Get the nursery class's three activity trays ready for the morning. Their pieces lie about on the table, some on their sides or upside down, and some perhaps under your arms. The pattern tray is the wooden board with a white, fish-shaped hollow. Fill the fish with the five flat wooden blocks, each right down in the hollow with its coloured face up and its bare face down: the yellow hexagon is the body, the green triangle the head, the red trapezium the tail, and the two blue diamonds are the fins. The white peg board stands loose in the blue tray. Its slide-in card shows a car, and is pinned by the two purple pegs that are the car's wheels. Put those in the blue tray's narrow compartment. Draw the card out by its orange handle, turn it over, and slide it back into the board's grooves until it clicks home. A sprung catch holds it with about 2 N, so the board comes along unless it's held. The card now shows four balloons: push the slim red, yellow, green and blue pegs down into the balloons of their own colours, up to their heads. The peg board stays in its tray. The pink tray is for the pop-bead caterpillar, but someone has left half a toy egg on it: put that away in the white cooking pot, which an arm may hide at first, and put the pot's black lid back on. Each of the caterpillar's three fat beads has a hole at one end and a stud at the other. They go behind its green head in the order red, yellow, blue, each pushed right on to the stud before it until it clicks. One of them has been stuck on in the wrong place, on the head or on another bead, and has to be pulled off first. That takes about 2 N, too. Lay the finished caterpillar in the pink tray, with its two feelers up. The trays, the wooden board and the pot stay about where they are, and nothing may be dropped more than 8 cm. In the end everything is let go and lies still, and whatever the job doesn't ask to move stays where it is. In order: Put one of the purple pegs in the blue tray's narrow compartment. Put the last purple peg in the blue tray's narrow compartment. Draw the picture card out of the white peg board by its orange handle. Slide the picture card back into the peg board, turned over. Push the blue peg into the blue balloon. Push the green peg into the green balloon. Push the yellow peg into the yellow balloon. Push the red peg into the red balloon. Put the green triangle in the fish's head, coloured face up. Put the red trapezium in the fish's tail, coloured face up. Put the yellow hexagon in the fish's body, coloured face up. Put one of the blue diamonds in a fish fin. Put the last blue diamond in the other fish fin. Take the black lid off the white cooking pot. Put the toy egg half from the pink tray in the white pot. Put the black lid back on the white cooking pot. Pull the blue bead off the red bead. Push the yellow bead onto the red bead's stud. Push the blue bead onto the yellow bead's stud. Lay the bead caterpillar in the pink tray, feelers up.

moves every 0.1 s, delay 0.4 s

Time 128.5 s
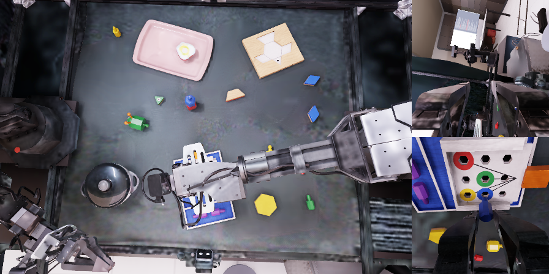C581 R504661249517598503482500598016 L455624204585504448514402514029

R499499500
R499498500
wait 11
R501503500
R501505500
R501507500
R503510500
R504509500
R504510500
R504512500
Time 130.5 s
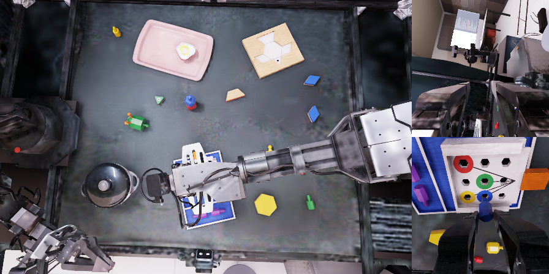C581 R503661249516599503482500598016 L455624204585504448514402514029

R504514501
R503513501
R503516501
R503515500
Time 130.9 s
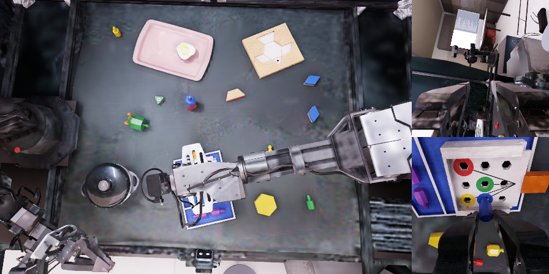C581 R502662249515599503482500598016 L455624204585504448514402514029

R503515501
R503515501
R503515500
R504515502
R504515500
R504515501
R504515500
R504515501
R503515501
R504515502
R503515501
R504514500
R504515500
R503515500
R503514501
R503515500
R504515501
R503515500
R503515501
R504515501
R504515501
R503515501
R504515500
R503515501
R503515500
R504515501
R504515500
R504515501
R504515501
R500504500
R497494499500500500490
R502480501
R507467503500500502490
R505470502
R503481501
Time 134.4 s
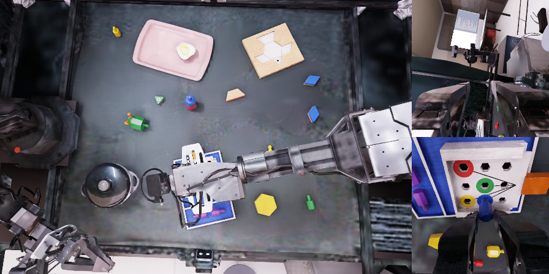C581 R502662249515599503482500598016 L455624204585504448514402514029

R503500500
R502506501
R503509501
R503507501
